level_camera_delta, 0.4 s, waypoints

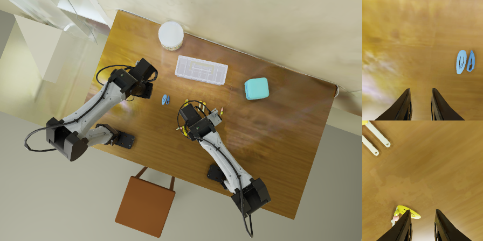R 77 856 -6, 7 100 2, 61 -3 -79, 27. L -170 832 164, 4 100 9, 97 -2 -24, 23. Camera 942, -1 100 4, 100 1 0

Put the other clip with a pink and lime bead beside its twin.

R446515507499519505501 L448465516509507499505
